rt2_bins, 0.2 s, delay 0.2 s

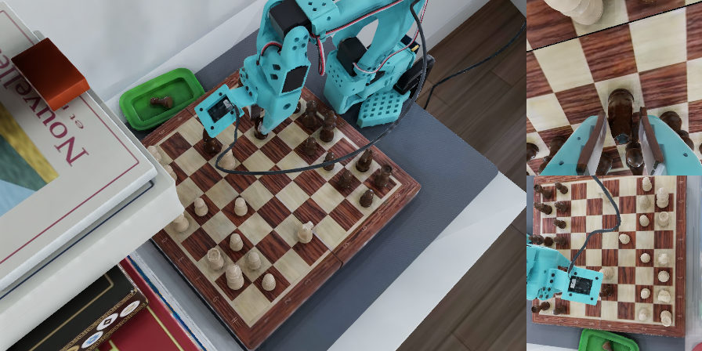R 144 -48 64, 18 -4 -98, -24 -97 0, 16. Camera 357 203 573, -29 -33 -90, -74 67 0

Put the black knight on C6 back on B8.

0 128 128 128 128 128 128 255
